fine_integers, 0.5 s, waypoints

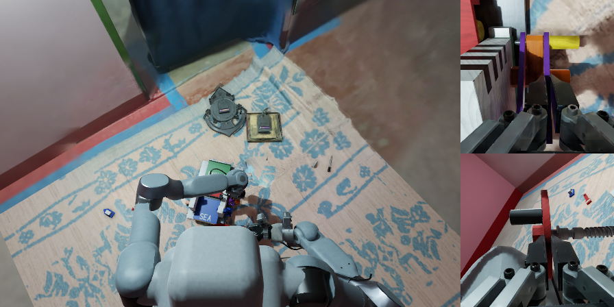R 170 -31 285, 4 98 -19, 69 -16 -71, 7. L 358 -44 71, -3 1 -100, -23 -97 0, 5. Camera 48 -24 1555, 35 0 -94, 0 -100 0
16987,-3136,28457,-16805,-6421,-5787,689,35797,-4380,7082,-31174,3562,529,473

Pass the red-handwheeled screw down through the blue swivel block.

17598,-3360,28195,-16766,-6405,-5839,0,35801,-4386,7094,-31179,3558,545,0
